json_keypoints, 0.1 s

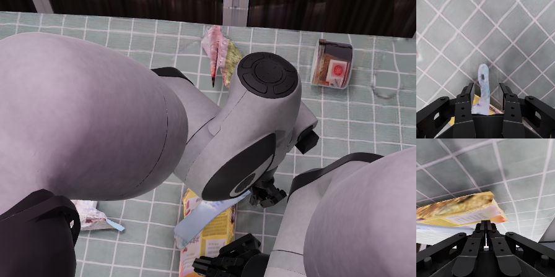R 298 -11 43, 24 72 -65, -95 31 -2, 1. L 436 -62 46, -1 0 -100, -71 -71 0, 35. Camera 86 -44 890, 45 6 -89, 13 -99 0
{"right": {"points": [268.8, -96.6, 121.1, 308.2, -13.9, 42.8, 287.8, -7.3, 42.5]}, "left": {"points": [436.2, -62.4, 166.3, 416.0, -81.6, 46.3, 455.1, -42.5, 46.2]}}

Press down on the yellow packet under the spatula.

{"right": {"points": [247.7, -105.1, 120.0, 283.0, -24.2, 38.0, 263.8, -18.4, 38.0]}, "left": {"points": [437.2, -63.1, 178.1, 416.9, -82.4, 58.2, 456.1, -43.0, 58.1]}}
